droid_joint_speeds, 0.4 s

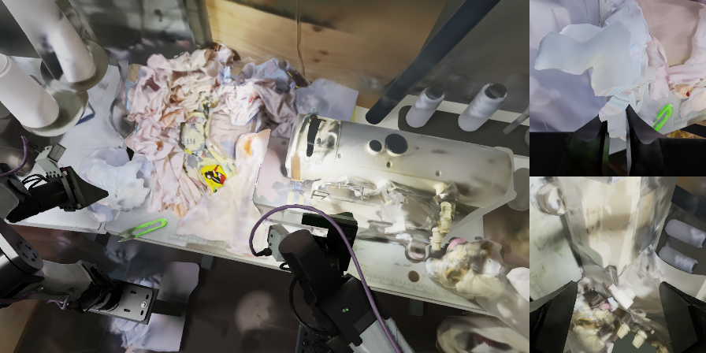R joints 49 47 38 -44 35 -53, 216 -210 163, 75 -1 -66, 66 1 75, 86. L joints 54 85 39 -36 55 36, 226 370 60, 71 -41 -57, -2 -82 58, 14. Camera 7 -95 867, 39 9 -91, 21 -98 0

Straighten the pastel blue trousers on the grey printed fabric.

[0.00, 0.00, 0.00, 0.00, 0.00, 0.00, 0.00, 0.00, -0.01, -0.01, 0.02, 0.00, -0.02, 0.96]
